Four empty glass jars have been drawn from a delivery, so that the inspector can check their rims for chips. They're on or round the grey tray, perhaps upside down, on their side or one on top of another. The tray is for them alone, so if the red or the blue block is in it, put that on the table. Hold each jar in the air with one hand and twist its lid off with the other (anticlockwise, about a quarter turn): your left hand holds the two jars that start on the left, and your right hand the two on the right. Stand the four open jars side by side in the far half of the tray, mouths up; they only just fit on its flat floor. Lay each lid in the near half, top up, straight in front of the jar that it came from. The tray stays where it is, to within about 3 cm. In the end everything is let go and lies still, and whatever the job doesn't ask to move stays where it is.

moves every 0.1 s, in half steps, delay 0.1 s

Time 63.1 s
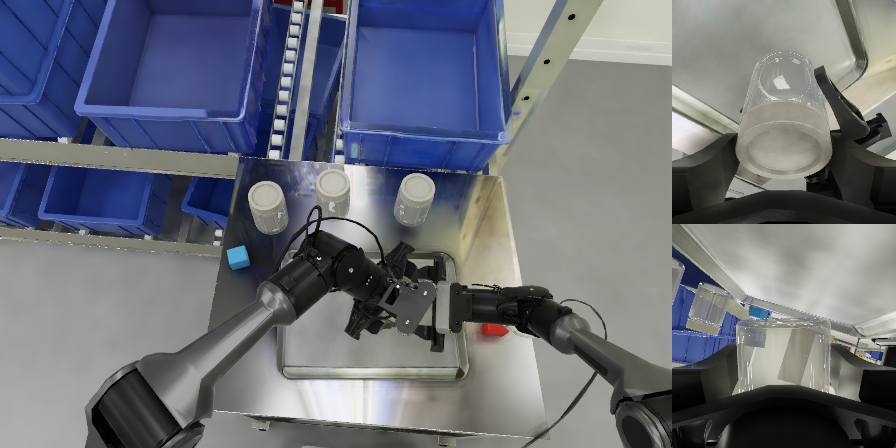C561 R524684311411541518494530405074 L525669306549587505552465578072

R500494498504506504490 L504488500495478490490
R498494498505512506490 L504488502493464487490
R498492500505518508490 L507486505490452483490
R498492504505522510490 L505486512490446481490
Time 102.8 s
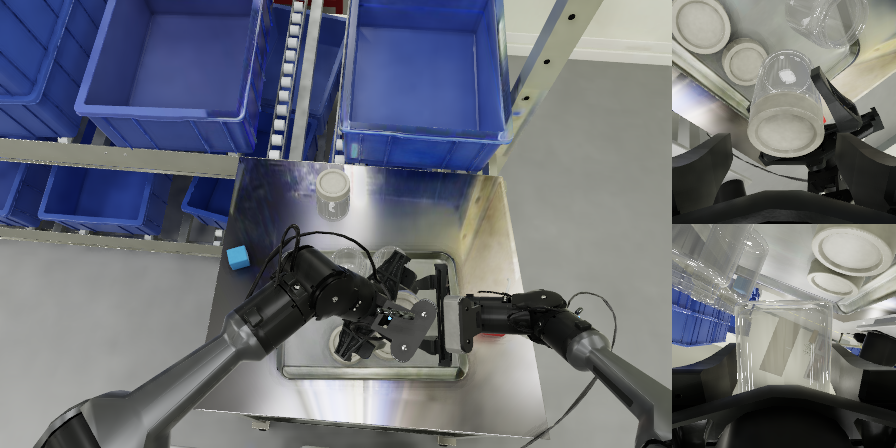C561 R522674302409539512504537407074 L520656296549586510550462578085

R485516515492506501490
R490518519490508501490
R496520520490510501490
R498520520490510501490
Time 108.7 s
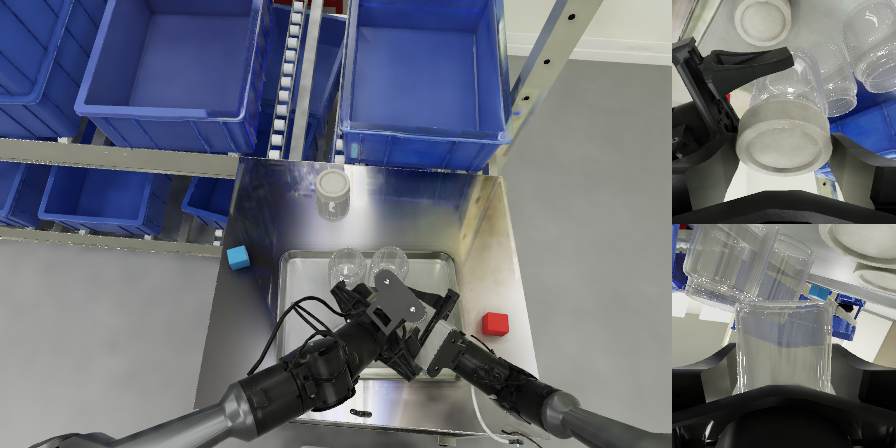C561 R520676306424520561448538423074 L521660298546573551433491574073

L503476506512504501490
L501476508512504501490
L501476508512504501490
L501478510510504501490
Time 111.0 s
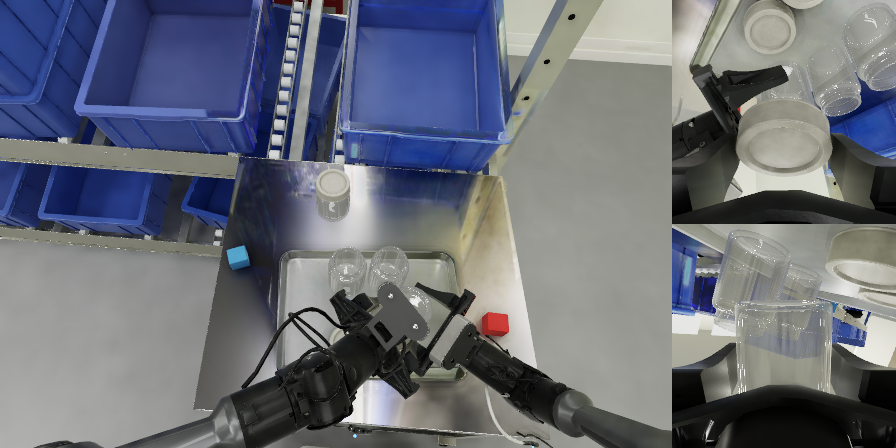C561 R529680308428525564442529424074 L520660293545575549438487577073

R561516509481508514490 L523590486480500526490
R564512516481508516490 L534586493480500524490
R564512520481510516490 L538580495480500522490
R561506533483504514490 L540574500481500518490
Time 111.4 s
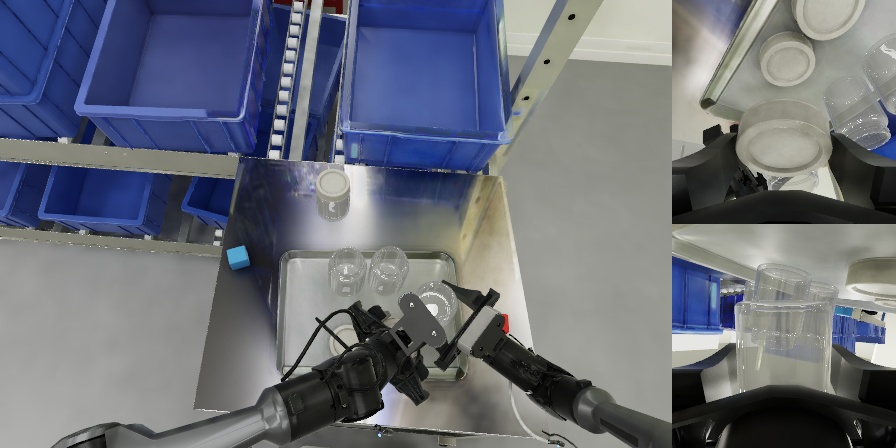C561 R542682311431527567434516426074 L526674291535584540440487579073

R556498547487500513490 L541566506481500514490
R555490557491498513490 L543562510481500512490
R540490565493492509490 L545558514481502508490
R526494572495486507490 L548554516478502506490
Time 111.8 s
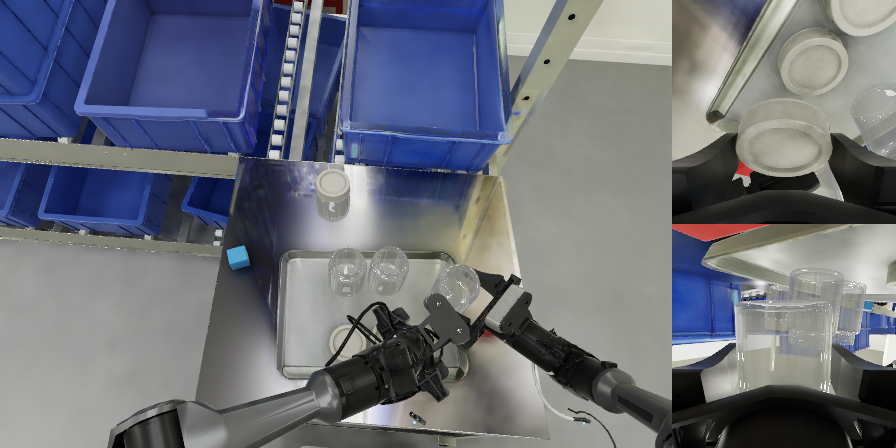C561 R551680320430526567433509426074 L535683292532589533443491581073

R513498559494486505490 L535540513482500504490
R484512544492480503490 L537534513484502499490
R459522536490476503490 L541532514486502497490
R446534523486478503490 L533538513488502495490
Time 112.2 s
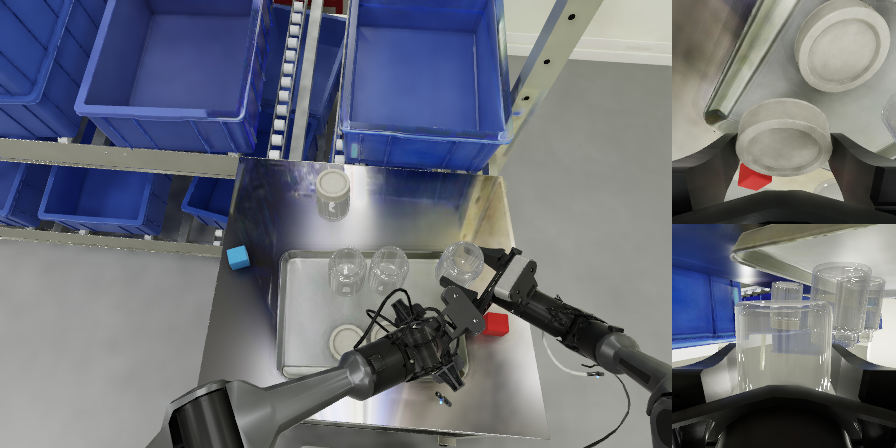C561 R551681330423526558442507419074 L544691295533591526444497583073

R439538511486480503490 L521544508490500497490
R454542504490490505490 L504542504492498497490
R472542504 L498534500494498499490
R488538503 L494522499494498499490
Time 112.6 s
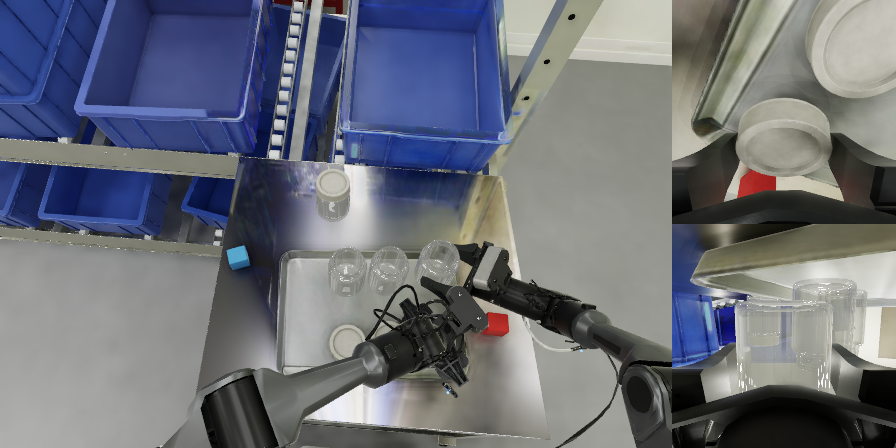C561 R542689330417529548450501413074 L546698297534591524445499584073

R494532505 L492516497494498499490
R496522504 L492508497494498499514
R498516500 L492502497494496501510
R498506498500502502514 L492500497494496501507
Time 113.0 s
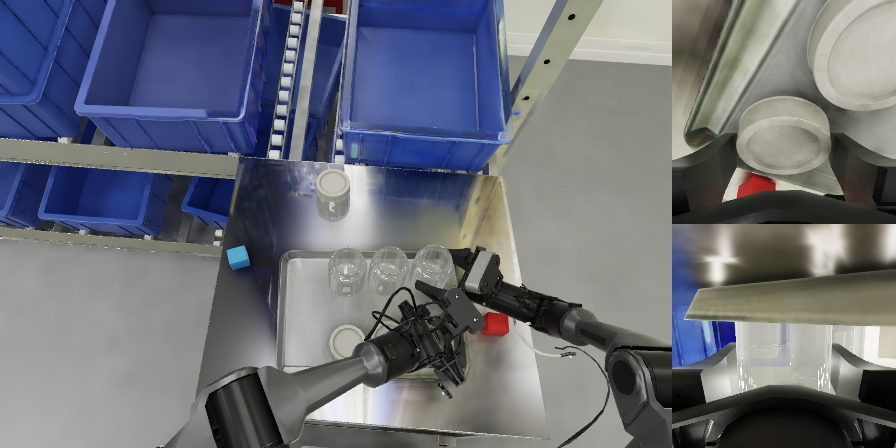C561 R542693331417529549450502414074 L546701297535591524445499584082

R498500498500502502513 L492500495494496501500
R500502498500502502510 L492498497494496501500
R500506498 L492498497494496501500
R502508498 L492498497
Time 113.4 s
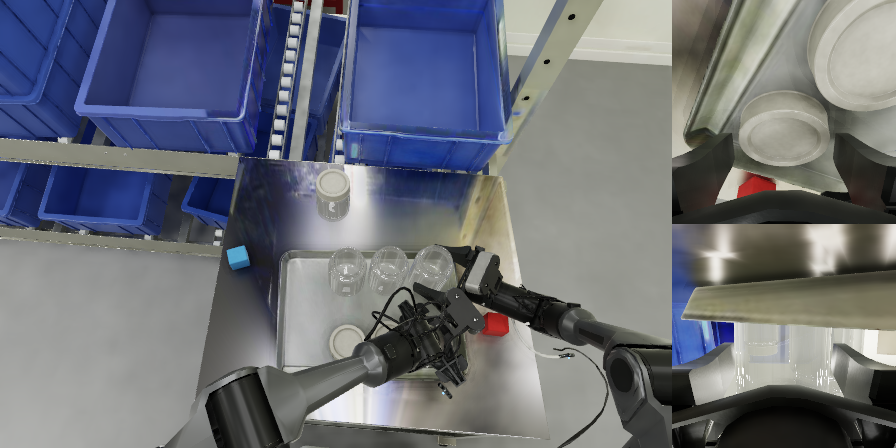C561 R541692331417526549450502413085 L546701297535591523445500583082

R502508498 L494498497
R502508498 L493482495
R500508498 L496464496
R509502493496502498500 L490438501504502500500
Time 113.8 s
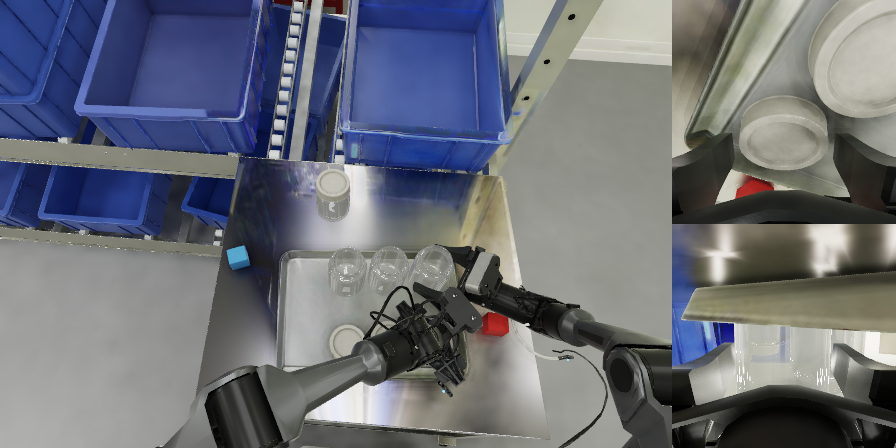C561 R541692331417526549449502414085 L545701296533592521444501583082

R519496488494502497500 L485416507510504499500
R529486483494502497500 L465412517516500495500
R536472481 L450420524520498494500
R537470483498500496500 L442436527522496494500
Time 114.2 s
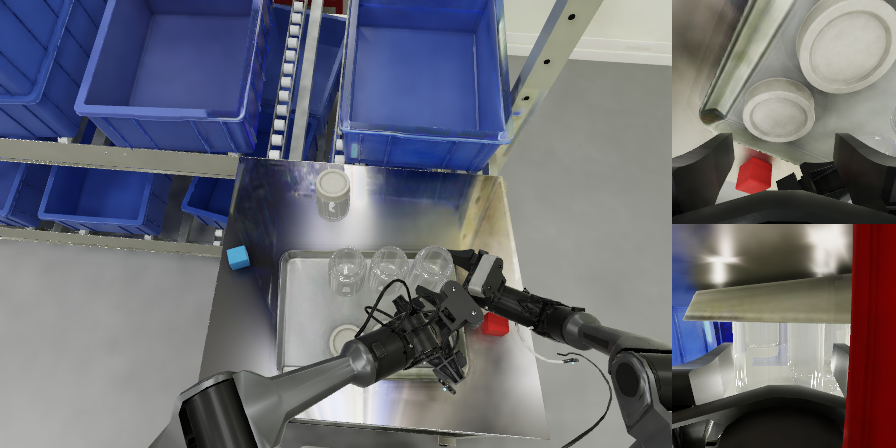C561 R544691329418529549449500414085 L540688297535590525443499582082

R538470481497508490500 L441448535524494494500
R542470476497514486500 L441450541523494492500
R546470476494520482500 L440450547525494490500
R536474475496522480500 L438454554527494488500
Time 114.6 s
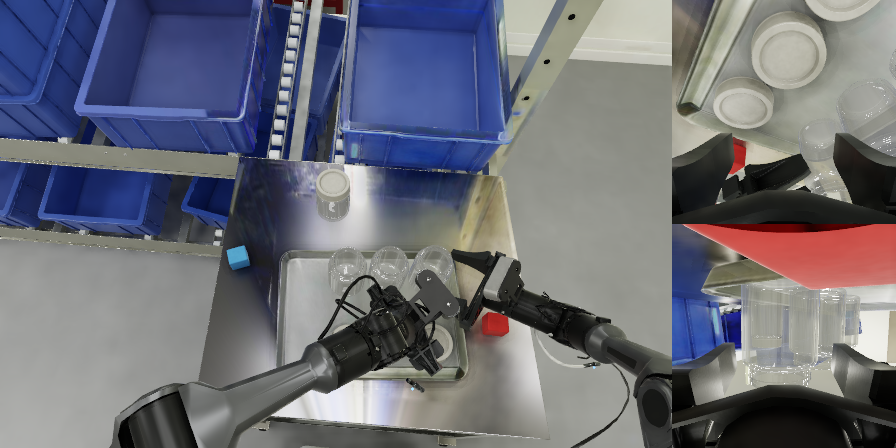C561 R550685325422533553444503417085 L529680302536586536440492580082

R526476474498524478500 L441458559527492488500
R518480472498526478500 L443462561527492488500
R511482469500526478500 L446466565525492486500
R507484465502524476500 L448468567525492484500
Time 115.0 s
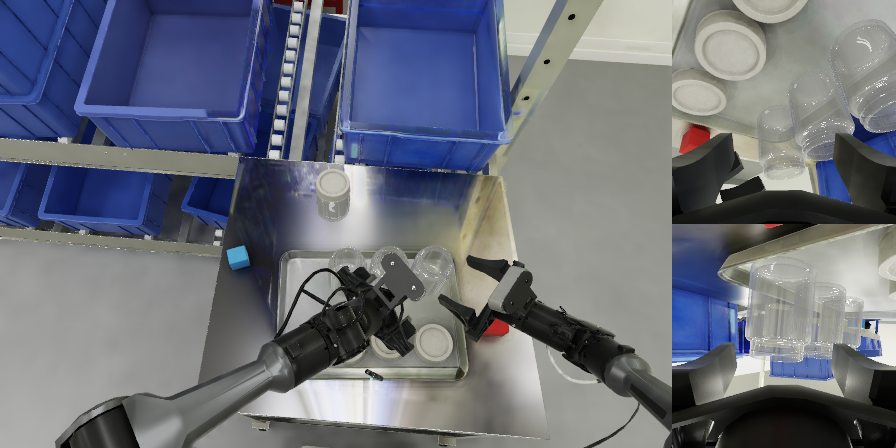C561 R552680319433541562436511424085 L518674310538579548435487574082

R507486463504522476500 L452472569525492484500
R504488459504520474500 L454474572527492484500
R502490456506518471500 L456476574526494482500
R502492456505516469500 L458478574524494480500
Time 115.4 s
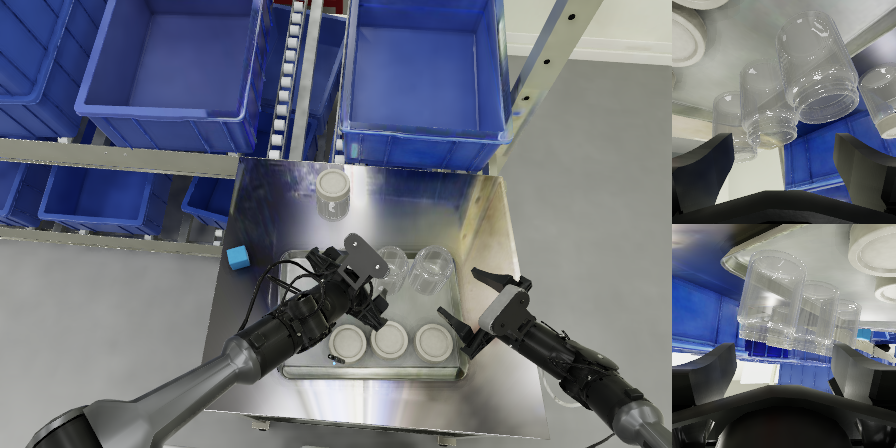C561 R551676311444546569432523430085 L507671321540570559428484568082

R502494456505512469500 L463486576522494480500
R500494454504510472500 L465490577520494480500
R500494452504508472500 L467494579520496480500
R498486454504504472500 L469502579518498478500
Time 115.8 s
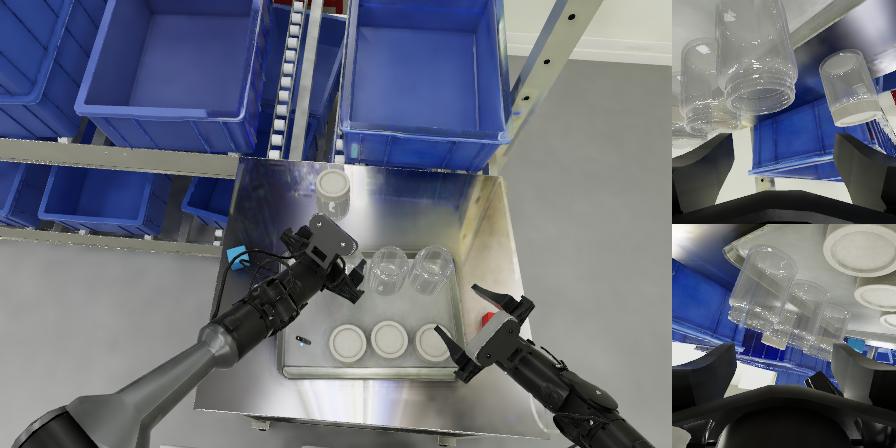C561 R549673303452548573434535433085 L499669332542560568423485562082

R496480456506502471500 L471510581516498478500
R494476458506500473500 L471510581516498477500
R502486478504500478500 L489506555513500483500
R502482480504500478500 L491508555513502483500
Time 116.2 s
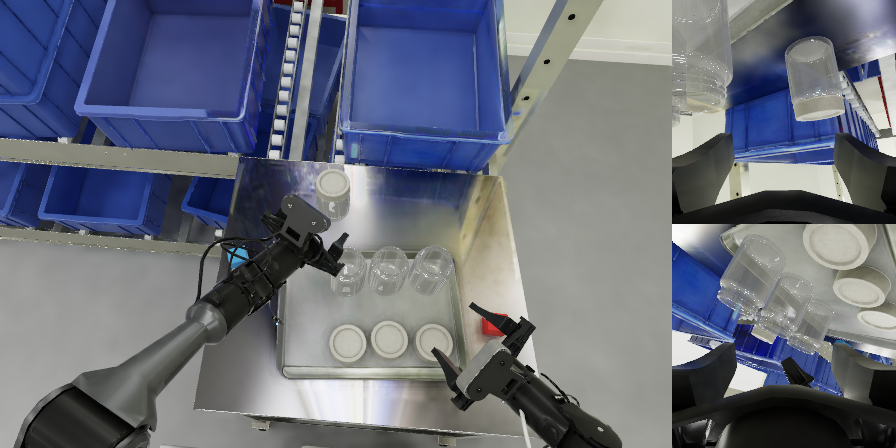C561 R546668293455550574440544433085 L490670346544550575418489556082

R500476472504496476500 L488512563514502481500
R497468462506494473500 L481514578518502476500
R502478480504498478500 L489502559516504480500
R508478479504498476500 L501510554516508480500
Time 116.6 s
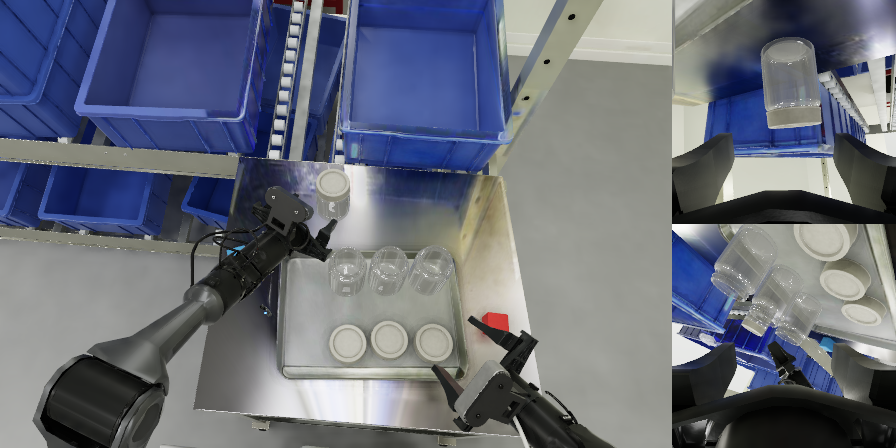C561 R544664285454552572447549431085 L485675355546544578416492554082

R510472477504496474500 L507524556516510478500
R507466469504494472500 L507536560516510477500
R511476483504498476500 L506520546514508481500
R513482491504500478500 L517514531515510485500
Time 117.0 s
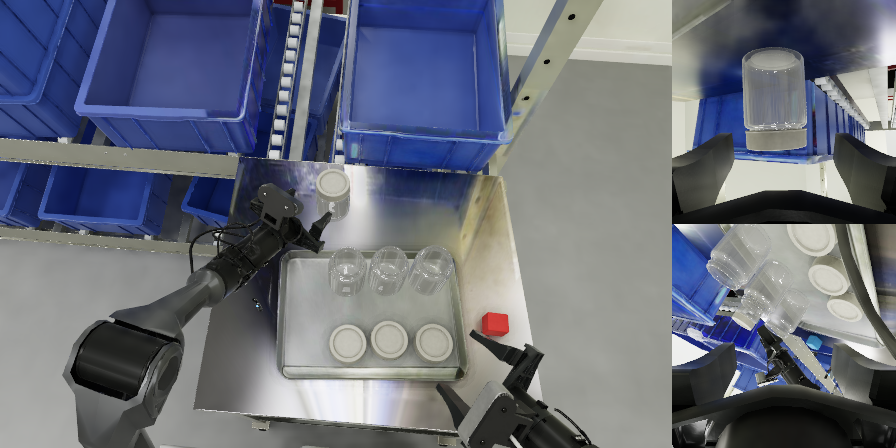C561 R543659279454556569453551428085 L484682361550539577417496556082

R516482497504500478500 L524508522515512487500
R514482497504500478500 L530510517513514487500
R514482501506500479500 L525508516513512489500
R514486505506502479500 L523500514513510489500
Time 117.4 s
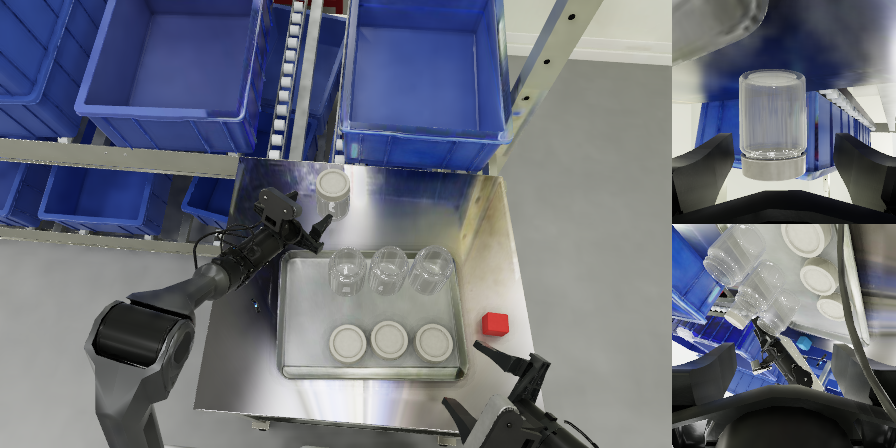C561 R544657275455560566458552425085 L486689363555536575420499559082

R513488509508502481500 L519494514513508489500
R511488511509502483500 L519488512511508489500
R511488513509502485500 L519486510511506489500
R509488513509502485500 L519488508511506489500
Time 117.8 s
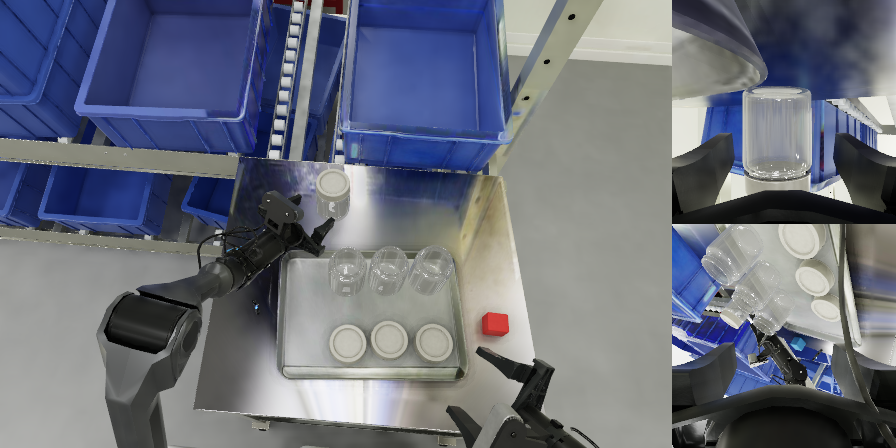C561 R545656273455561565461552424085 L487693364557535574421500561082

R509488513509502485500 L519488508511506489500
R509490515509504485500 L517484511511506489500
R510492519509506485500 L515478511511504489500
R510492521509506485500 L515472511511504491500
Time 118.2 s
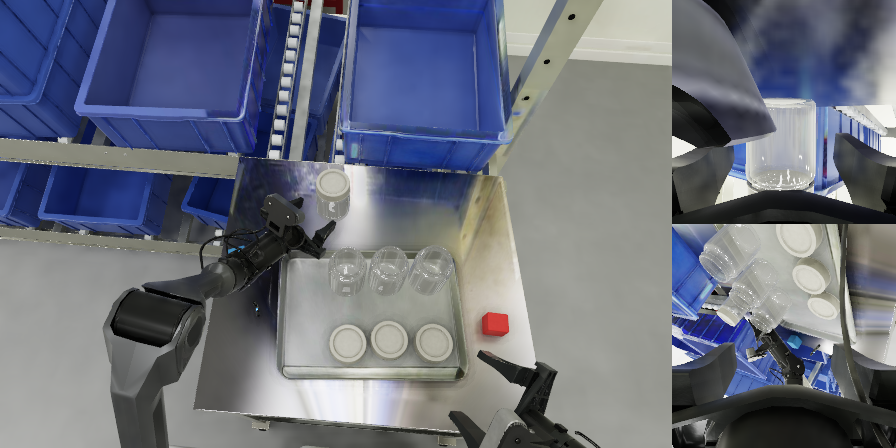C561 R545655271454562564463552423085 L488695364558535573422501562082

R508492523509506487500 L515470509511504491500
R508494523509506487500 L513472509511504491500
R508496523509506487500 L513472509511504491500
R508496521509506487500 L511476507509504493500
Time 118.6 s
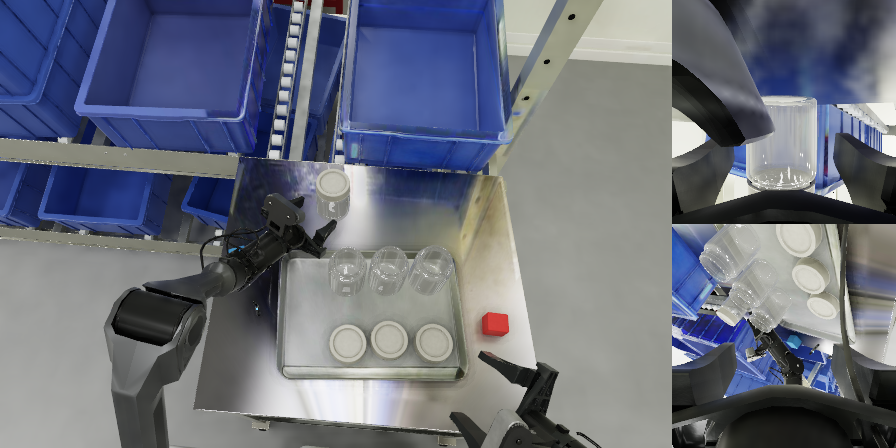C561 R545654271455562564463552423085 L489694364560532574422501563082

R506496518509504489500 L508484503506502495500
R503500512505502493500 L504492502
R501500506
hold
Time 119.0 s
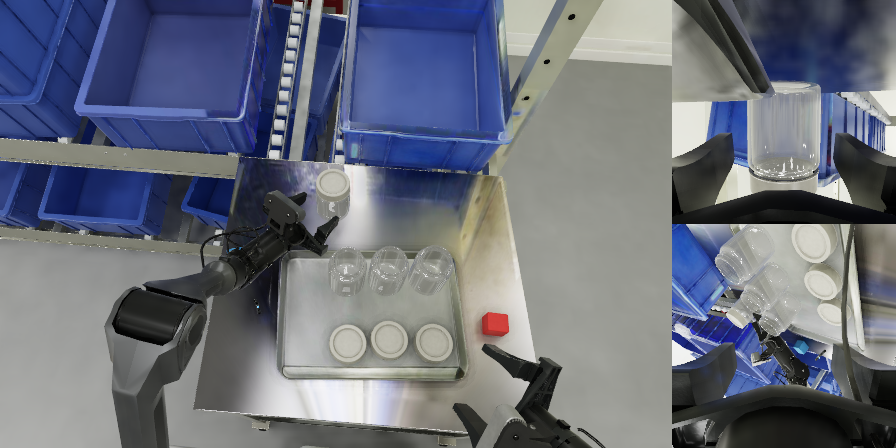C561 R546653273458561567464557426085 L490692365561529574423501563082

hold
hold
hold
L503508506
L507514509498500502500
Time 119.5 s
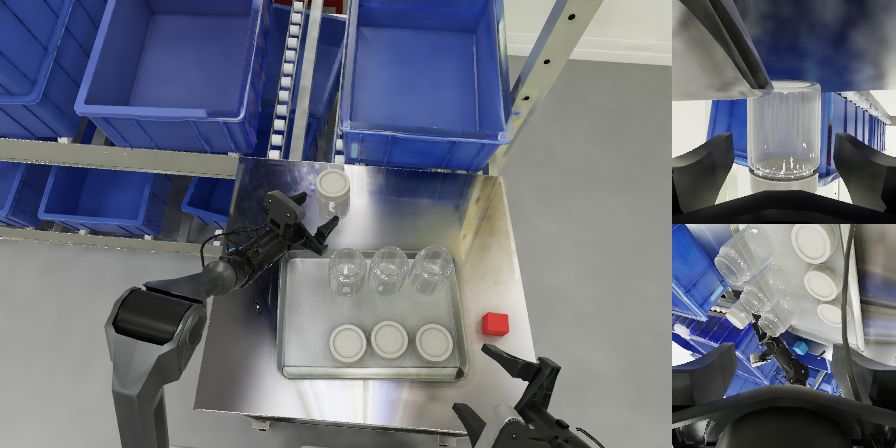C561 R546653273458561567464557426085 L490692365561529574423501563082

L518520522496498500500
L527520532
L535520537
L535518537
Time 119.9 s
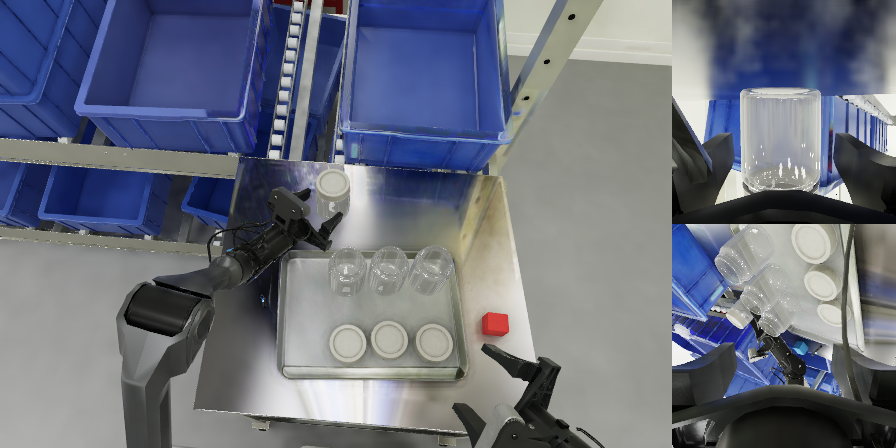C561 R546653274458561567464557426085 L493694370561529574423500564082

L529514534
L525510528
L518506519
L513504513
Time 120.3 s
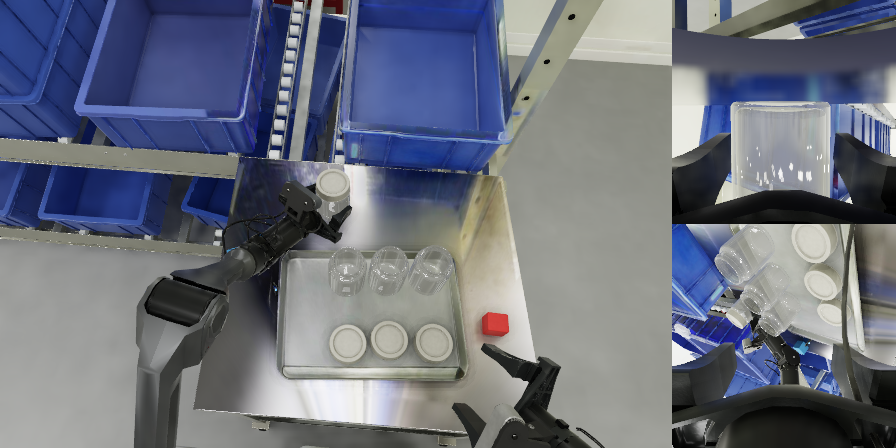C561 R546653274458561567464557426085 L497697375561530574423500564082

L507500505498498500475
L504498502498498498475
L502496500498498498484
L502496502498498500484
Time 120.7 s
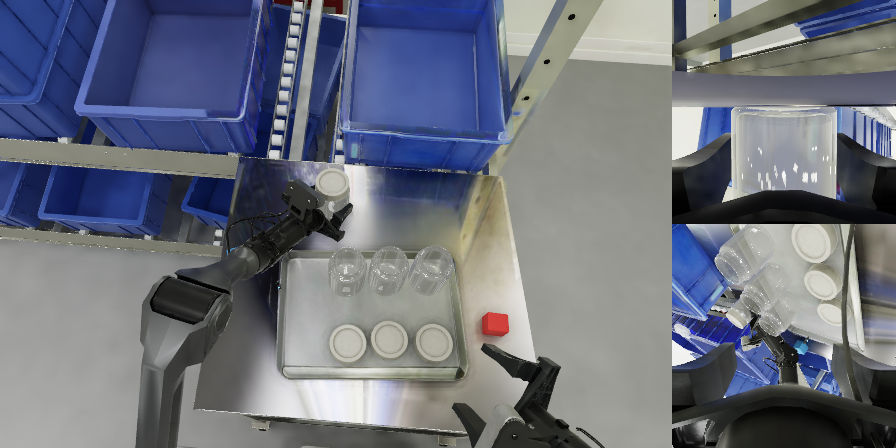C561 R546653274458561567464557426085 L498697376561530574423500564074

L502496502498498500484
L502496500
hold
L504474500502500498490
L508450497506502497490
R496498504 L508424497508504497490
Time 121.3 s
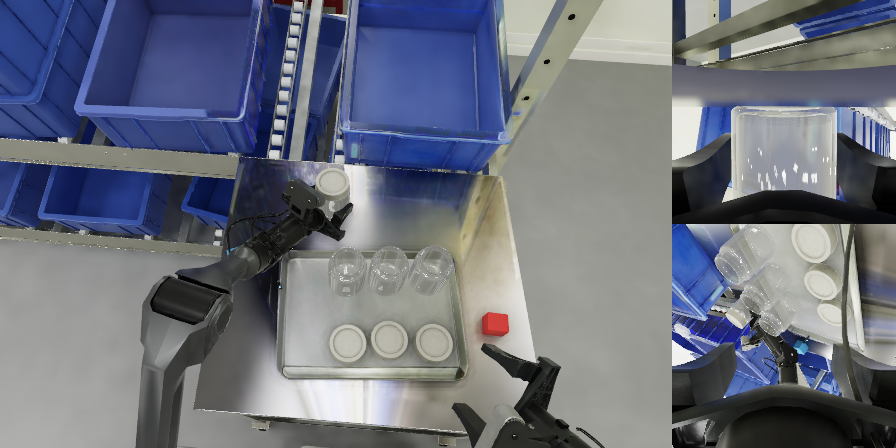C561 R546653274458561567464557426085 L498697376560531574422502563074

R493498511 L510396495512506495490
R493498511 L512394497514506495490
R489500511500498498500 L515390485516506497490
R485500513 L516392473516508501490
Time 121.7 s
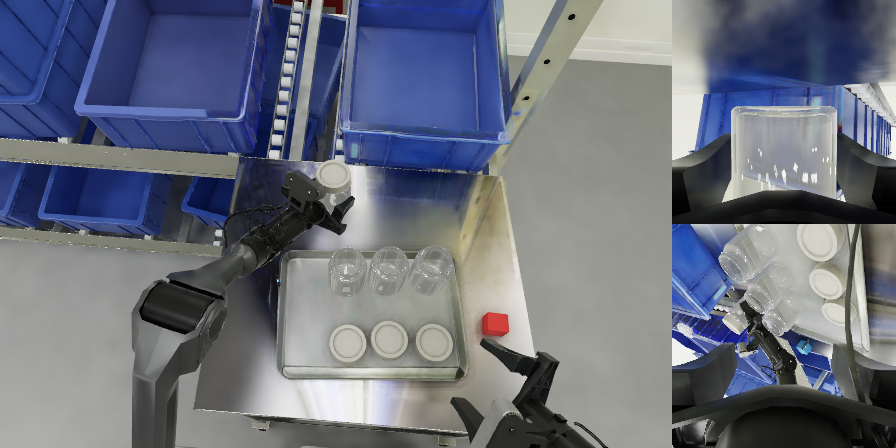C561 R545652275459561568464558427085 L499689375561530574423501563074

R483500514 L517398466516508503490
R483500516498500500500 L526400458522510502490
R483500516 L534406449526512502490
R481500518 L537408443530514503490
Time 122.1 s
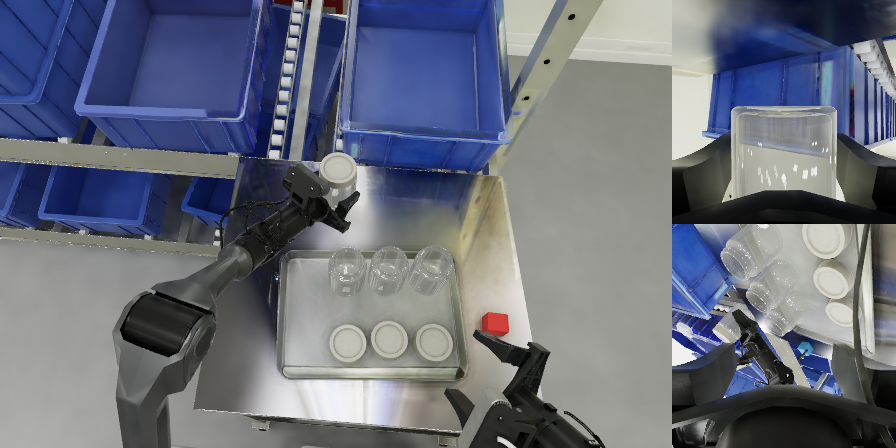C561 R543652279460561568464558427085 L502676369563527573425495566074

R485498511 L528420457526512500490
R483498514 L532424453526512498490
R479498518 L535428443528514498490
R478494522 L540430432528514500490
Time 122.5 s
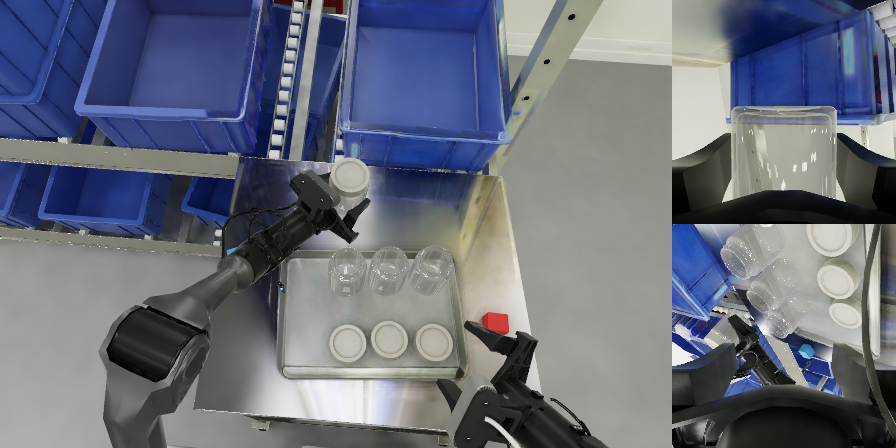C561 R541653282461562568465559427085 L506670363566523572429487570074

R478494522 L543432424532516499490
R478494522501498506500 L545436420532518499490
R480494522501498506500 L541440422532518497490
R480492520499498508500 L541450420530516499490
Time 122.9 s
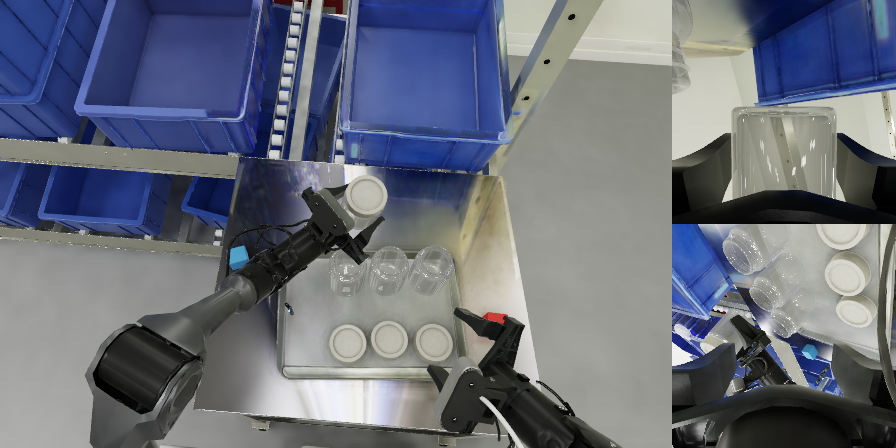C561 R538653287461562568465559427085 L514664349572517567437475574074

R481492516499498508500 L541458418528516500490
R483492512499498508500 L539464420528516500490
R483492512499498508500 L539472420528516500490
R485492513499500508500 L539476420528516500490
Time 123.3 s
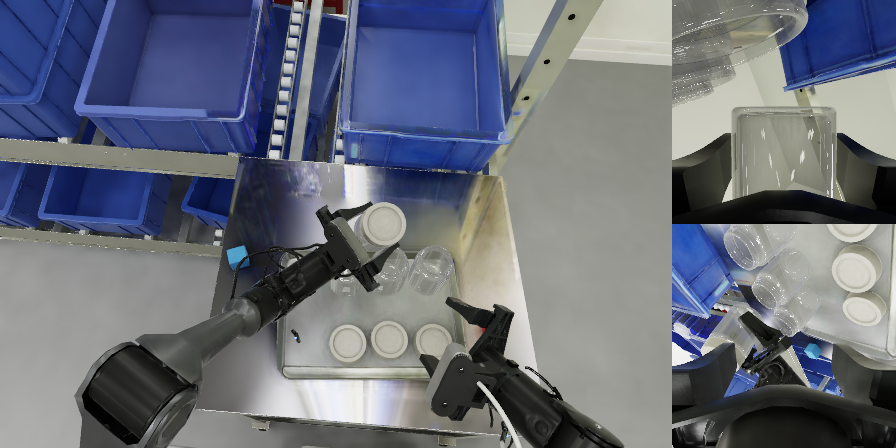C561 R536653290461562568465559427085 L519663338577514563444465576074

R485490513499500508500 L537480420526516500490
R487490509499498508500 L539490424526516502490
R488490505499498508500 L542500426526518502490
R490490501499498508500 L540506432526516500490
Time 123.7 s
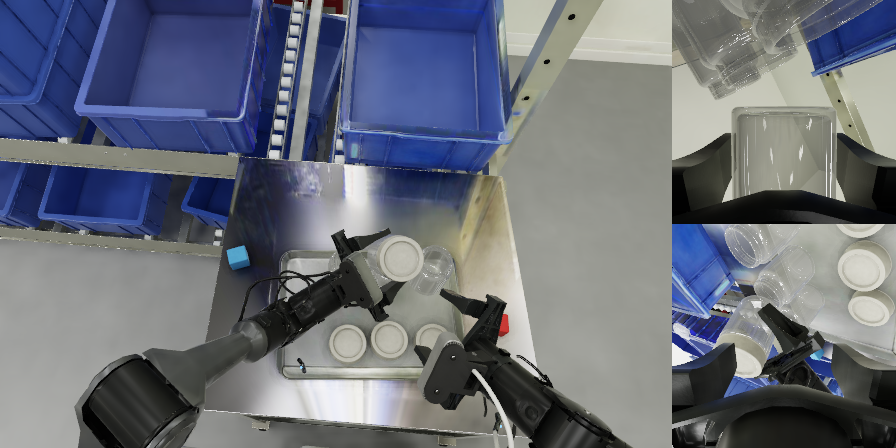C561 R534654294461562568466559427085 L526664325582512557453455576074

R492490497499500508500 L530502451520512498490
R494490497499500508500 L527508463516510499490
R494490497499500508500 L524512472514508499490
R494488497499500508500 L522514472514508499490
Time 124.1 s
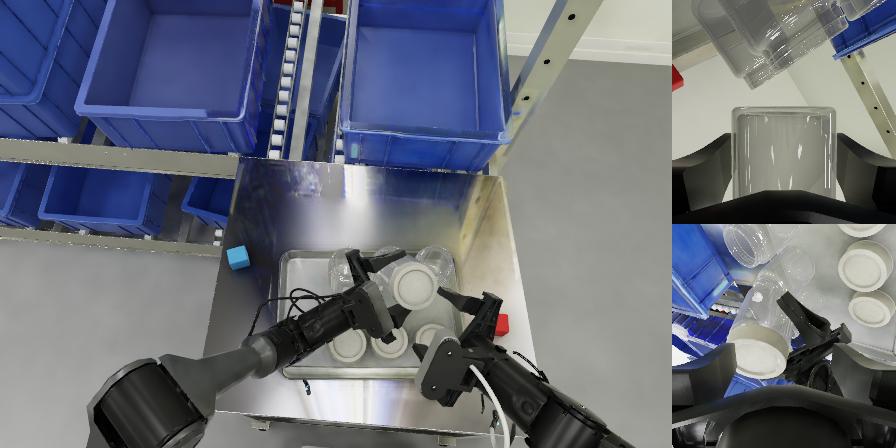C561 R533655294461563568466558426085 L531667316585510551461446575074

R494488497501500510500 L520512474512506497490
R496486496501500510500 L516506478510506497490
R496488496499500510500 L515502483510504495490
R498490496499500508500 L513502485510504495490
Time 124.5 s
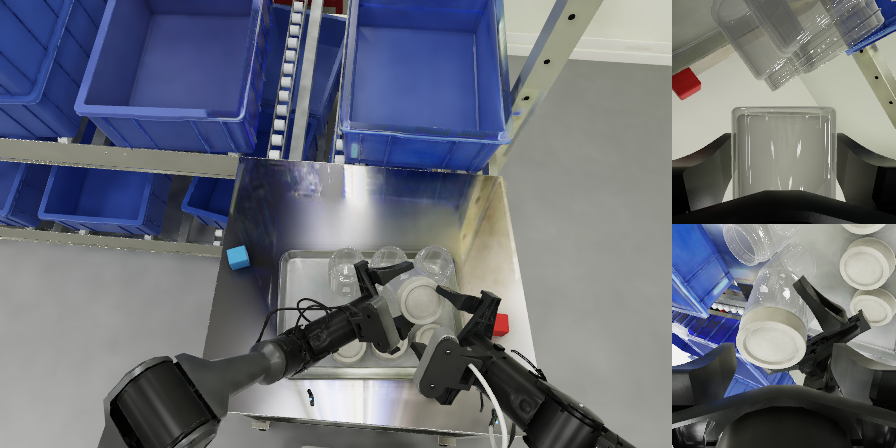C561 R533654295461562568466558427085 L534670313586510549464443574074

R496492496499500506500 L511504487508504495490
R496492496499500508500 L511504487508504497490
R494490497499500508500 L509504487508506497490
R495488494499500508500 L507498489508504495490
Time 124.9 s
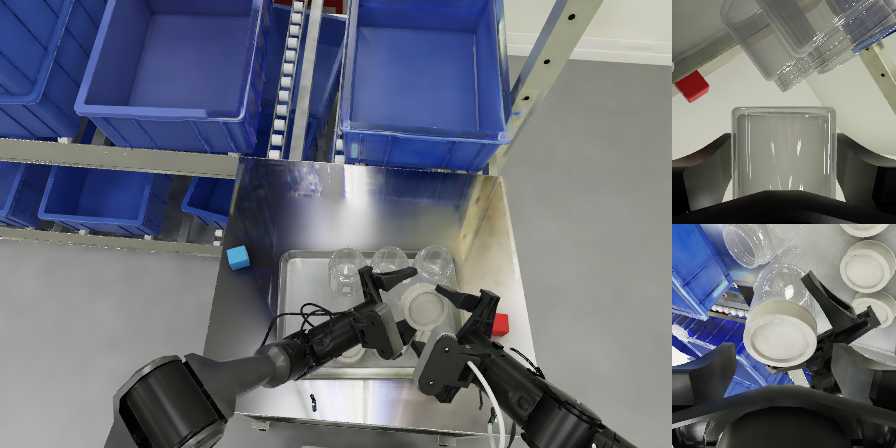C561 R533655296462563568466558426085 L535671311587510549466441573074

R495488494499500508500 L505496492505504493490
R495486492501500508500 L503492494505504493490
R495486492501500508500 L504490496505502493490
R497488492499500508500 L504492496505502493490
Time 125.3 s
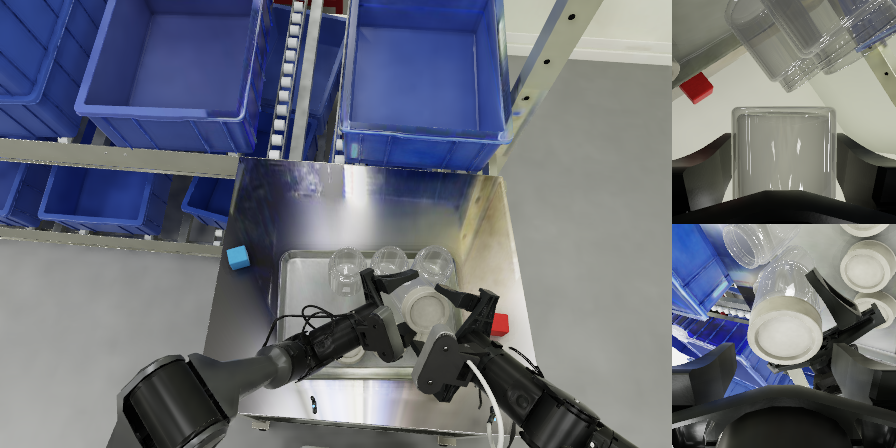C561 R533655296462563568465558426085 L535672310587510548466440573074

R497488494501500508500 L504492496505502493490
R498488496 L502492496503502494490
R500492496 L500494498
hold
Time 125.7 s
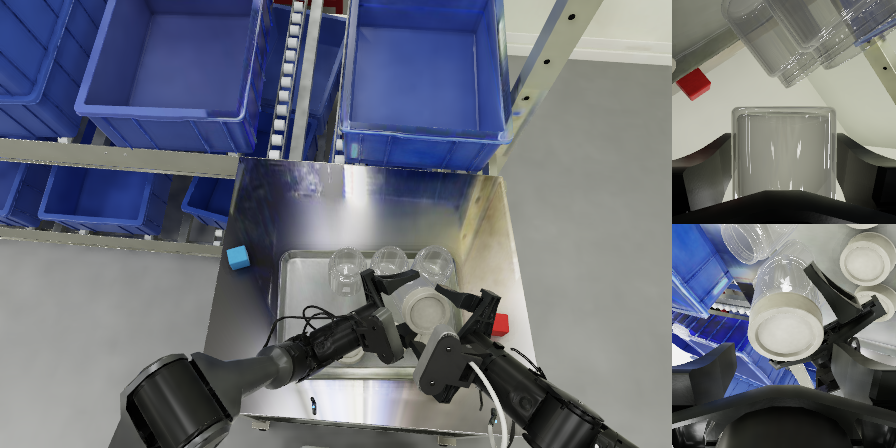C561 R532654295460562568464557426085 L536671310588507548465440572074

hold
hold
hold
hold
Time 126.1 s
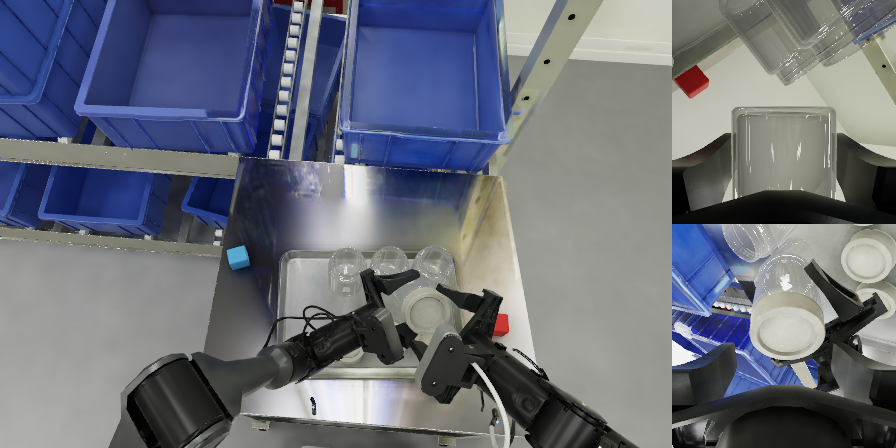C561 R533653295459561568463557427085 L536671310588506548465440572074

hold
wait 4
R498506504
R497512508500498498500
R493522515
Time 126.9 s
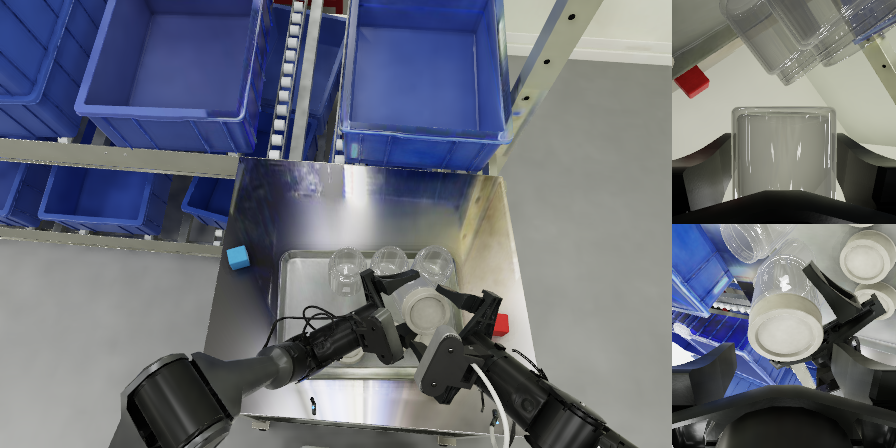C561 R532654295459561568463557426085 L536671310588506548465440572074

R494532521
R494538523
R496534522
R498526518
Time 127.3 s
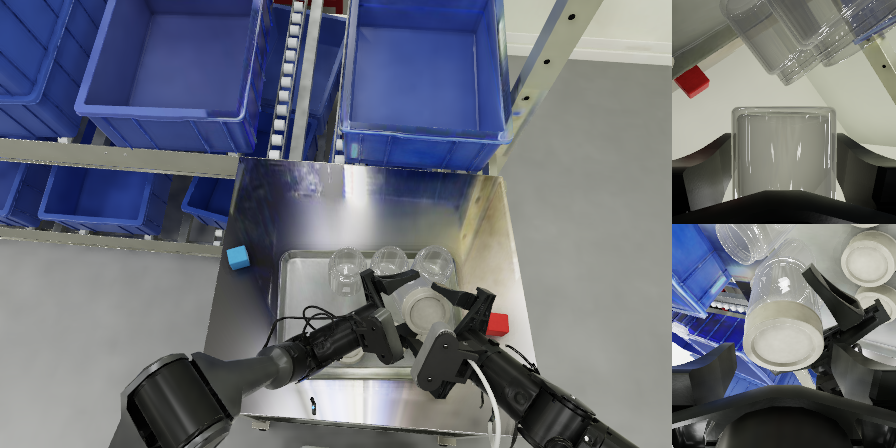C561 R532658298458561567463557426085 L536671310588506548465440572074

R499520514
R499514510500498496472
R501510506500498496472
R500510504500498496484
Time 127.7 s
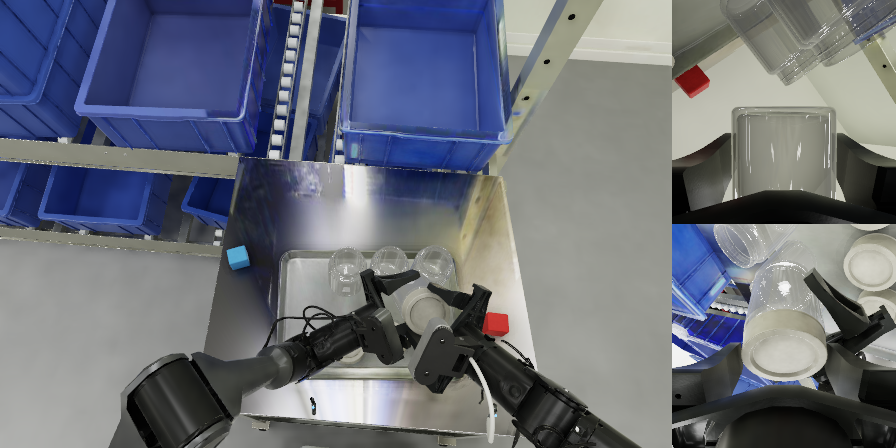C561 R531659299458561568464557426072 L536671310588506548465440572074

R500510504498498496487
R500510504498500496487
R500508504498500496487
R500500504501494494490 L502494502500504502490
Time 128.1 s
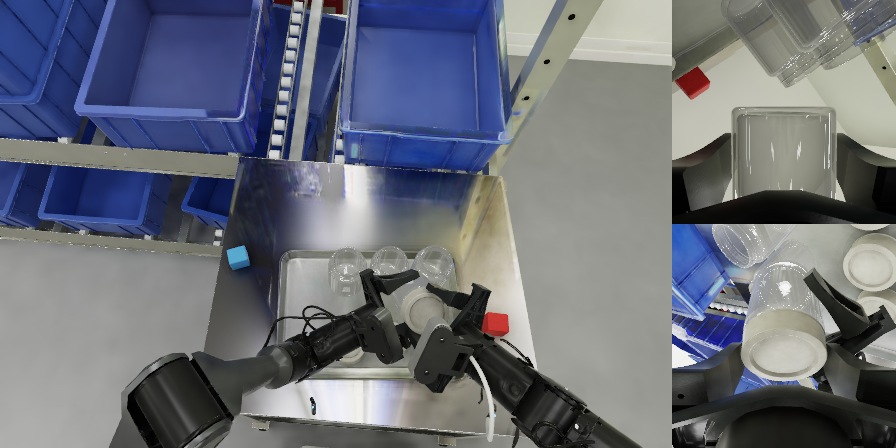C561 R531659299458561567464557426072 L535671310587507548465440572074

R498494504503490490490 L503490506500506504490
R500496502504478480490 L504490504501512508490
R500496500506470471490 L504490500501516514490
R500498498507462465490 L504492500501518516490
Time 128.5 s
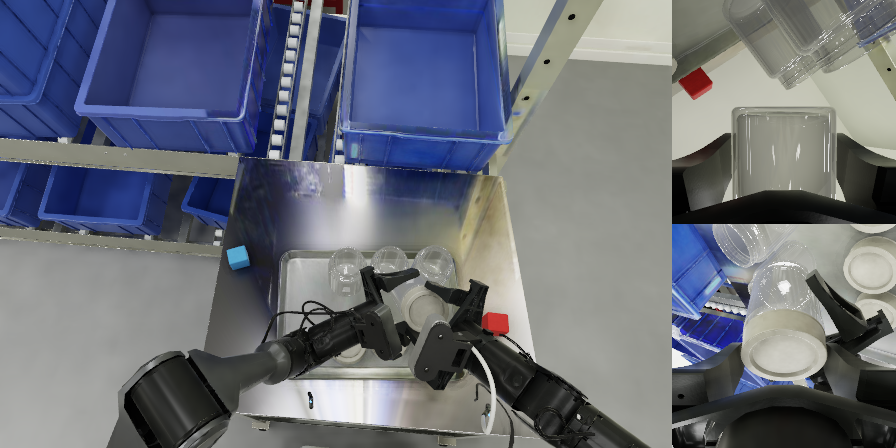C561 R531659300457563564472558423071 L536671311589510544470441575074

R499500494507460463490 L504496498502520518490
R501502492507458463490 L502498500502518520490
R501502492505460465490 L500498502502516520490
R499500494503462470490 L499496506500514520490
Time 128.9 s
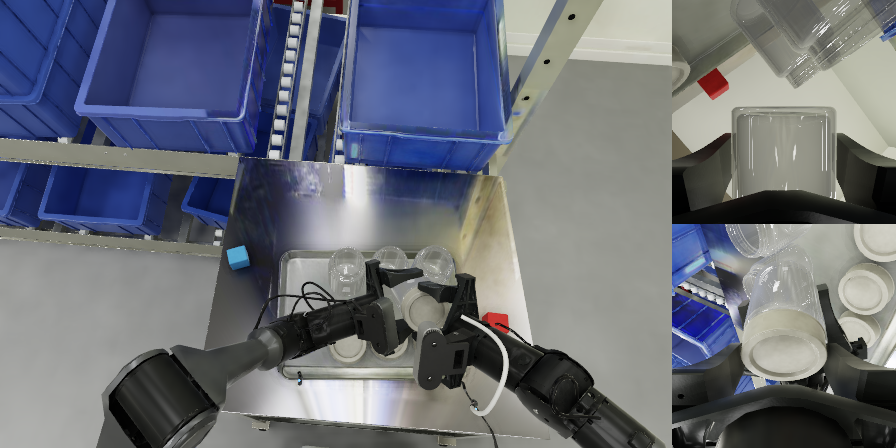C561 R531660299456570556502563422071 L536672310592519533485438577074

R499498492502464472490 L497496508500514518490
R499496492502466472490 L497498508500514518490
R499496490500466474490 L497498510500512518490
R501496490500466474490 L495498514500510518490
